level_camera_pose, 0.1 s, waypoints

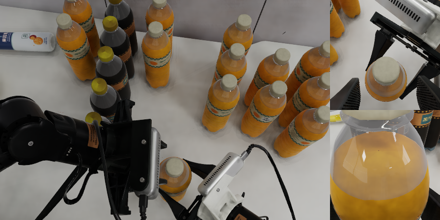R 21 671 119, -72 38 59, 64 1 77, 64. L -11 553 124, 67 75 -1, 0 -1 -100, 51. Camera 865, 0 93 36, 100 0 0
R505668280428538559564501577064 L497638281567575499500499400051

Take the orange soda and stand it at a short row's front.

R505668280429538560565501576050 L503645281567574500500499400052
